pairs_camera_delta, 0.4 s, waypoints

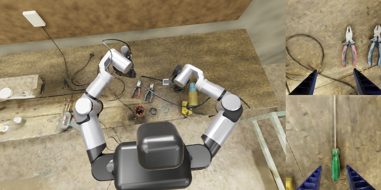R 241 -68 1074, -4 16 99, 5 -99 16, 43. L -100 -126 966, 7 9 99, 97 24 -9, 62. Camera 1083, -1 -33 -95

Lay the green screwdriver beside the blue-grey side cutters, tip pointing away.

R: position x=+24 y=-7 z=+4 rotation rx=+0.1 ry=+3.3 rz=-0.1 grip=+1 | L: position x=+0 y=+0 z=+0 rotation rx=+0.0 ry=-0.1 rz=-0.1 grip=+1
